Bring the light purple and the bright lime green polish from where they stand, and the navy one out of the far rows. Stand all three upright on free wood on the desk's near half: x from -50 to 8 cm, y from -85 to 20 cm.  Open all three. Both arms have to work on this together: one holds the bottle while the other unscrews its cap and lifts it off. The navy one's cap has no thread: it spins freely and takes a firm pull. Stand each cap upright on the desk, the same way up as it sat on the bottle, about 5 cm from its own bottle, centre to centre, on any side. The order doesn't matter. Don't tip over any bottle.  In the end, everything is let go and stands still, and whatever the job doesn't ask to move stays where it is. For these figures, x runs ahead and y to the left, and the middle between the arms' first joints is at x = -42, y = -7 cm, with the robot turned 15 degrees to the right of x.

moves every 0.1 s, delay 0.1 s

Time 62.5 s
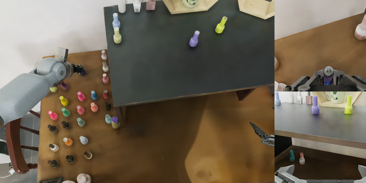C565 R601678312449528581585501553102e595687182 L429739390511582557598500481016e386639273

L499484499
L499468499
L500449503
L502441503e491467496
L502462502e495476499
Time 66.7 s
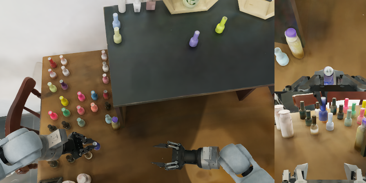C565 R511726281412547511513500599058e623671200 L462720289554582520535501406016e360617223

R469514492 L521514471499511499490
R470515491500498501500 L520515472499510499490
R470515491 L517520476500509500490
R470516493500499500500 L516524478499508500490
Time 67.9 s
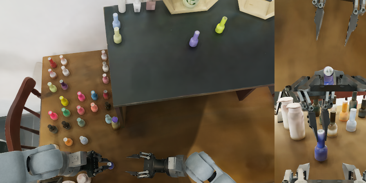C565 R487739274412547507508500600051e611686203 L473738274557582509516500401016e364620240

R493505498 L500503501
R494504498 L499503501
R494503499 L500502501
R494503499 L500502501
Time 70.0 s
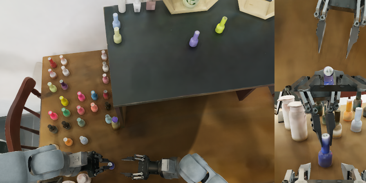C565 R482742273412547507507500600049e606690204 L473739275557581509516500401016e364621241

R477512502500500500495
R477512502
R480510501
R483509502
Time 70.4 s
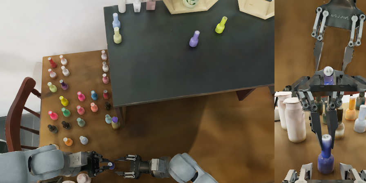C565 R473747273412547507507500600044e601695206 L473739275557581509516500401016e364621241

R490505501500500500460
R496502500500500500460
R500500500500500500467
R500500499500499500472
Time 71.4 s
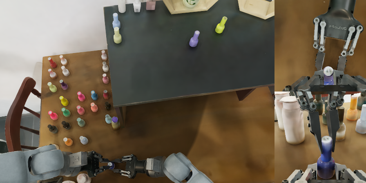C565 R470748274412547506507500600028e598697207 L473739275557581509516500401016e364621241

L500488500
R502502501 L501484501
R504504501 L502488501
R505507501 L504488501
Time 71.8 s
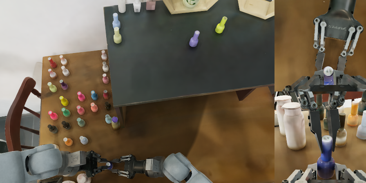C565 R469746273411545506507499600028e598697207 L471736274556582509517499401016e363620238

R506509501 L505486501
R507510501 L505485501
R508512501499500497490 L506486501
R508513501499501496490 L507486501
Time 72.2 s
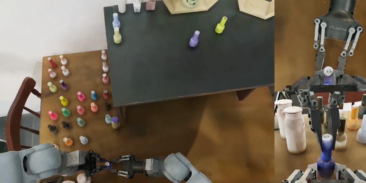C565 R469746273411545506507499600028e597697207 L471734274556583509517499401016e363619237

R504506501 L504489500
L505489499
L505490499
L505492500
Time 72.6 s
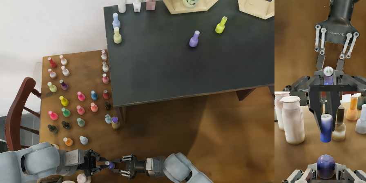C565 R470748274412547507507500600028e598697207 L471731275556583509517499401016e362618235

L505494500
L505495500
L505495499
L505495499
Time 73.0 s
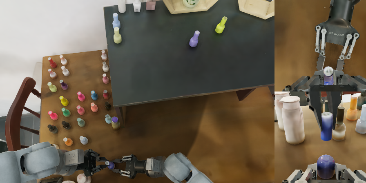C565 R470748274412547507507500600028e598697207 L472730275556582509517500401016e362618234

L504496500
L502498500
hold
hold
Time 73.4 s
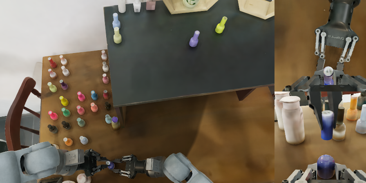C565 R470748274412547507508500600028e598697207 L472729275557582509517500401016e362618235

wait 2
R501500500500500500518 L499500513
R500500500500500500518 L497500526
R500499500500500501516 L494506534
R500498501500499501505 L494512532
R512490499 L496523519
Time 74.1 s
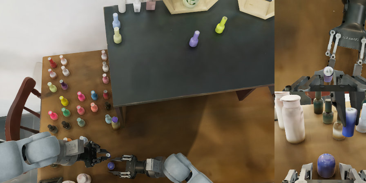C565 R470749273412547506507500600044e599696206 L471731285557581509516500401016e364618241

R524482498 L497530509
R529477500 L498531501e504517511
R527474503 L497529500e504518509
R522476504 L499522502
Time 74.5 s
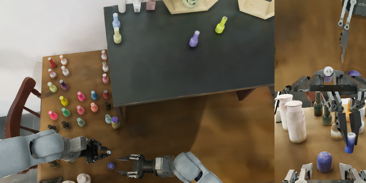C565 R481741274412547506507501600044e606691205 L471742286557582509516499401016e366622246

R520475506501501500500 L499514502
R520472507 L500509502
R521470509 L500507501
R515479507 L500505501
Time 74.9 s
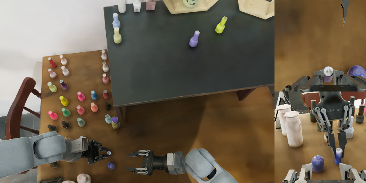C565 R489730277412547507508500600044e612686205 L471746287557582509517499401016e367624248

R515479507 L500504501
R518474507500501500500 L500504500
R522470511 L500504500
R515479506 L500503500
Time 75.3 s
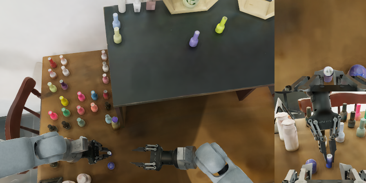C565 R495723280412547508510500600044e616682205 L471747287557582509517500401016e367625249

R515479507 L500502500
R518474507 L499502500
R522471511501501500500 L499502501
R515480507e504494498
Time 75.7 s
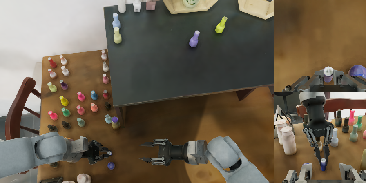C565 R503712284412547509510500599044e620678206 L471747287557581509516500401016e367625249

R515480506 L499502500500500500516
R518474507 L499502500500500500516
R522471511 L499501500500500500513
R515479507
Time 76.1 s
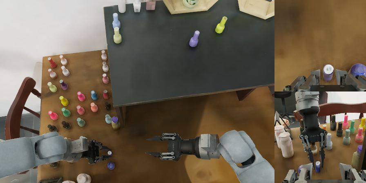C565 R510702287412547509511501599044e622675206 L470748287557582509517500401030e368625249

R515479507501501500505
R518474507500501500505
R522471510
R515480508e510488505
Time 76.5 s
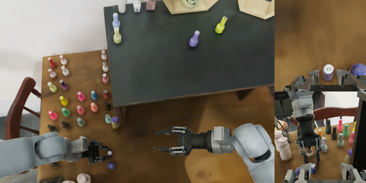C565 R517693290412547510512501599049e625672207 L471748287557582509517500401030e367625249

R515480508e511486505 L497492499
R519476509 L494485499
R522472511501501500500 L493483499
R516480509 L495488499
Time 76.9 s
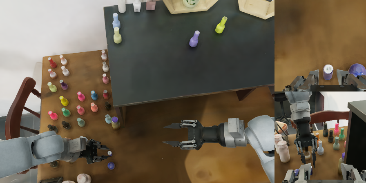C565 R524684294412547511512501599049e628667210 L469743287557581509516500401030e366623245

R521473511e514478506 L494479499500500500506
R530462515500501500500e519469510 L491467498500500501506
R536465524501503498500 L492460500500500500508e487495464
R535471527501504500500 L493460499500500499505e489499464
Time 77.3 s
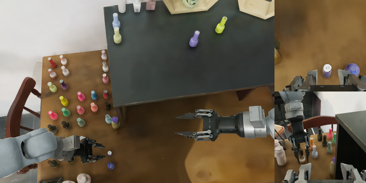C565 R532673299413547512514500599049e632661213 L466734286556582509516499401036e363620238

R530480529501505500500e512476510 L497476501
R526486530500505500500e513472509 L501491501
R517495520500503499500
R516497521500504500500
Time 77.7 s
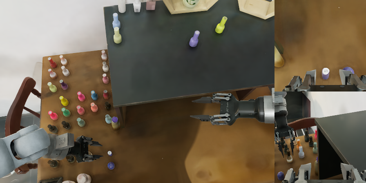C565 R544665311414547518520500598049e637652218 L464726286557582509516499401039e361619230

R518497526500505501500
R521498531500506500500e508479510
R521499531500506500500e508477510
R522500530500505500500
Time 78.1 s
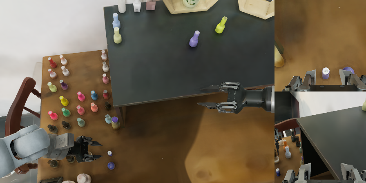C565 R551665322415547525528500596049e639647221 L464726286557582509516500401039e361619230

R522499530500505500500
R521499531500506500500
R521498531501506500500
R521499530500505500500
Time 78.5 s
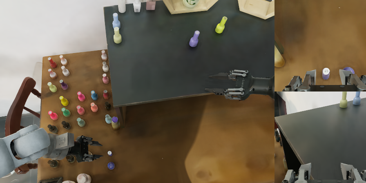C565 R558665333417547531535500594049e640641226 L464726286557582509516500401039e361619230

R521499530500505500500
R522499531500506500500
R521499531500506500500
R521498531500506500500
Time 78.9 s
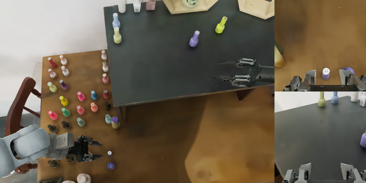C565 R567664347420547538543501590049e641633232 L464726286557582509516500401039e361619230

R521498531500506500500 Le501495503
R522499530501505500500 Le501495503
R522501530500505500500 L499502498
R523502531499506500500 L500501499
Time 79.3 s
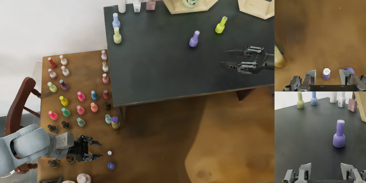C565 R574663358423546543549500587049e641626238 L464726286557582509516500401039e361618231

R522501530500506499500
R522501530500506499500
R522501530500506500500
R521501528500505499500
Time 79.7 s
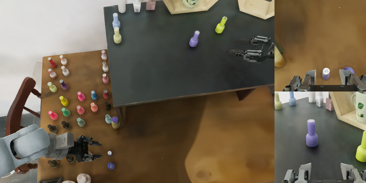C565 R582663371427546550556500583049e640617246 L464726286557582509516500401039e361618231

R518501523500505499500
R514500519500504500500
R508500511
R506500509
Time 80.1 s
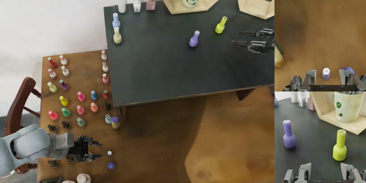C565 R588664380430547554562500579049e638612253 L464726286557582509516500401039e361618231

R506499509500501500500
R506499510
R505498508500502500500
R504498506e499501503
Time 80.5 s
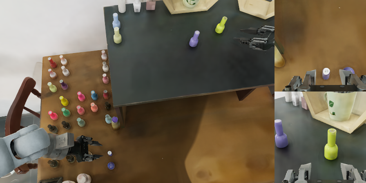C565 R590664383432548555563500578049e637610256 L464726286557582509516500401039e361618231

R503498506
R503499506501501500500 Le501495503
R502498505 Le501495503
R502497505
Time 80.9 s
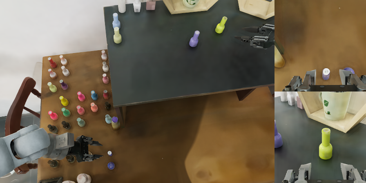C565 R592664386433548556564500577049e636610257 L464726286557582509516500401039e361617231

R501498504
R500498502
R499498500
R498497500
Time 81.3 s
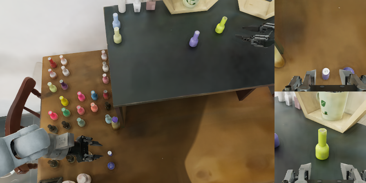C565 R593664387433548557564500576049e636610258 L464726286557582509516500401039e361617232

R498497500
R498497500
R498498500
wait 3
R489505508
R478510516
